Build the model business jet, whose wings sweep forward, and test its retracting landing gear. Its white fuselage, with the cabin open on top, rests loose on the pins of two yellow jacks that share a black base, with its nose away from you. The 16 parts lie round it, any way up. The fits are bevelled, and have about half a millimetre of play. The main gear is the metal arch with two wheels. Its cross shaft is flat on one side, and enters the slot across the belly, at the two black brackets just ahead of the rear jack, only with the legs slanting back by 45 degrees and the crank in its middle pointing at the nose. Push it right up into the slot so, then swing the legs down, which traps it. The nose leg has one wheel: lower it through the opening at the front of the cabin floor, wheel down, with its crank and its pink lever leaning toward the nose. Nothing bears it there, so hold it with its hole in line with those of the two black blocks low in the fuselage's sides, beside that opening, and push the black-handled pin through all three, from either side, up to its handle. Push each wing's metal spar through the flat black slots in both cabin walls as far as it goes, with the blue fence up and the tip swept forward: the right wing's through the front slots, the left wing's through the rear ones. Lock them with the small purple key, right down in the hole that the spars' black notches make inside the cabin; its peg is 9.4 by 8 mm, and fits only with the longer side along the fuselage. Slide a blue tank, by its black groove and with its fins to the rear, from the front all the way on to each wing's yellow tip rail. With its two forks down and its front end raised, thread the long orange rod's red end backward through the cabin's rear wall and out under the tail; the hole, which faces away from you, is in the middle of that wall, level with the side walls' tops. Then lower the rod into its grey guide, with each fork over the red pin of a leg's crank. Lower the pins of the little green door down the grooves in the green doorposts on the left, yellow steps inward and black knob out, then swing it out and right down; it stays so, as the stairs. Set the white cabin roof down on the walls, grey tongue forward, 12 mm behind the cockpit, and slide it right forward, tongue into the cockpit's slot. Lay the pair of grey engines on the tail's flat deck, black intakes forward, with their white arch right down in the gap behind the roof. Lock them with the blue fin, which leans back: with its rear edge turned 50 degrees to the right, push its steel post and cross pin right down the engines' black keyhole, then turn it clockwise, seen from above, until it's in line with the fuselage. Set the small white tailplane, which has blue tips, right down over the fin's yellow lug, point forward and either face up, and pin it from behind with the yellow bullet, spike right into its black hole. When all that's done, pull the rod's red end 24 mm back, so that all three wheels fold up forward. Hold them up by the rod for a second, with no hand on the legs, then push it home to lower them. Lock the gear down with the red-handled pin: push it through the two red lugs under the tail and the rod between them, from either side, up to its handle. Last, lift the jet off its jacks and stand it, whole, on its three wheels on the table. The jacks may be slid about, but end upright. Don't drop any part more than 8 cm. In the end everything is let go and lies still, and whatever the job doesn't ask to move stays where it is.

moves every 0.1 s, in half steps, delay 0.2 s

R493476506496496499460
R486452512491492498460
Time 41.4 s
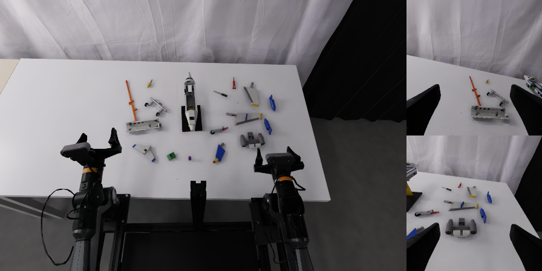C560 R567688342501530595599489502093 L414672349491506599598482510100

R474414527487486497460
R465392541483482496460
R455386560482480492472
R450392574480480493488
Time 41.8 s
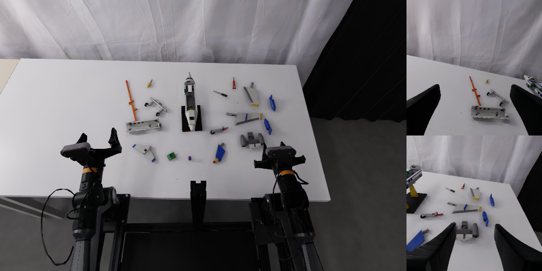C560 R563674346494537593599489510033 L414672349491506599598482510100

R441408586479480491500
R432420593479480491500
R434442586482482492500
R442460576486488493500
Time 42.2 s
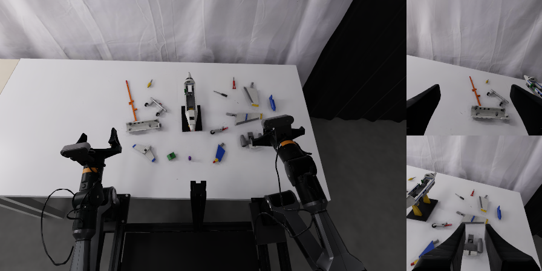C560 R553658360486547587596486523027 L414672349491506599598482510100

R446470568488488493500
R461482551490492494500
R459486551490492494500
R450490555490490494500
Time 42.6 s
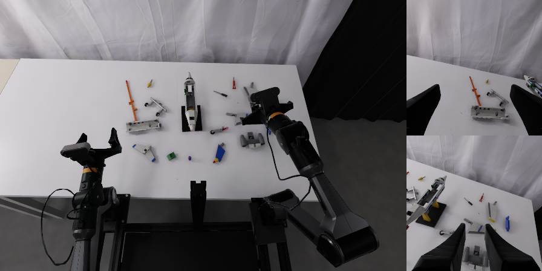C560 R546653369483553583594485529027 L414672349491506599598482510100

R441490563490488492500
R454494548492492494500
R452500547490492494500
R444502550492492494500
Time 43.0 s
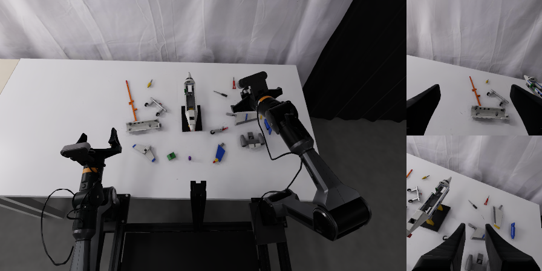C560 R537652379480559578592484536027 L414672349491506599598482510100

R436504561492490492500
R452506547492492494500
R451510545492492494500
R443514545492492494500
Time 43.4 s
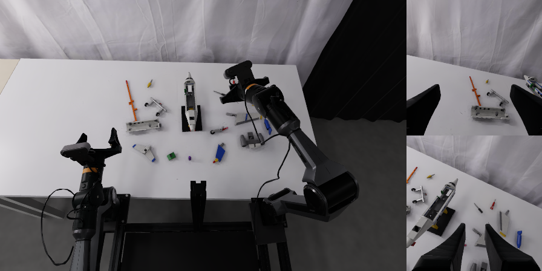C560 R528652388478563575590483541027 L414672349491506599598482510100

R432518551492490494500
R446518540492492494500
R447522537494492493500
R441526537494492493500
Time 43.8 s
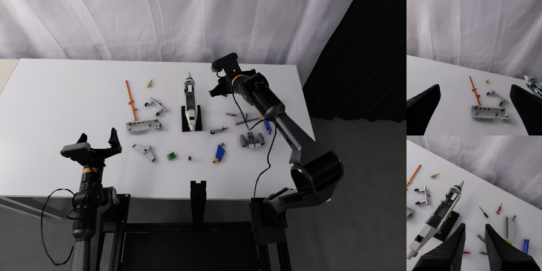C560 R520655394476566571588483545027 L414672349491506599598482510100

R430530542494490491500
R446526533494492493500
R448530531494494493500
R442534531494492493500
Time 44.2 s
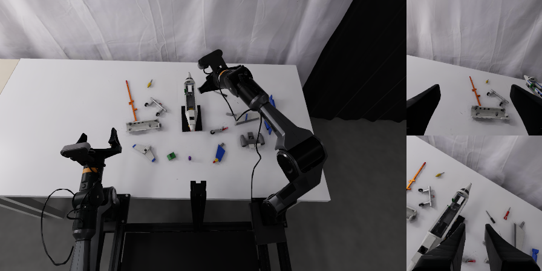C560 R509659400475570567585482550027 L414672349491506599598482510100

R434540534494492491500
R446534525496492493500
R448536523496494493500
R444540522496492493500
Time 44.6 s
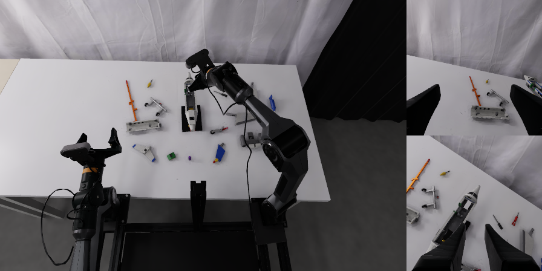C560 R499666405474573563582482554027 L414672349491506599598482510100

R436546526496492491500
R451540518496494491500
R450544514496494493500
R446548513496492493500
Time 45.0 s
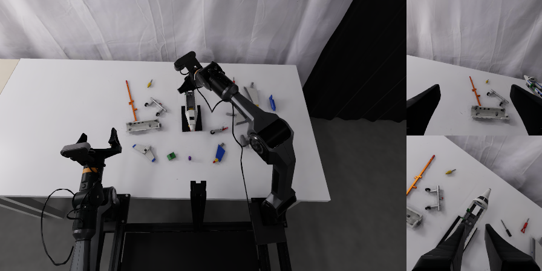C560 R490672408474576560579481558027 L414672349491506599598482510100

R438554517496492493500
R454546513496494493500
R454548507496494493500
R451552503496494491500
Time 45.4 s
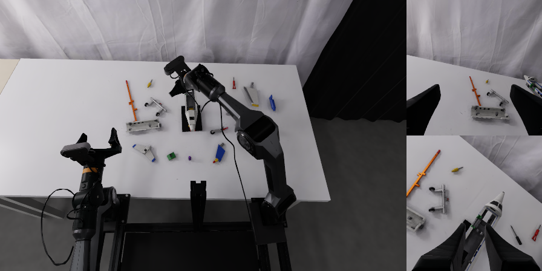C560 R481681410474578557576480562027 L414672349491506599598482510100

R444560505496492491500
R458550504496494493500
R459554500496494493500
R456556496498492492500
